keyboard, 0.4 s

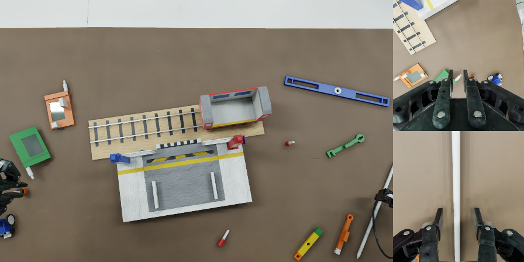R 592 847 -86, 1 100 0, 89 0 -46, 42. L -386 615 -37, 0 100 0, -31 0 -95, 20. Camera 873, 1 99 15, 100 -1 0

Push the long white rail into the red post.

R> d1 f4 x1
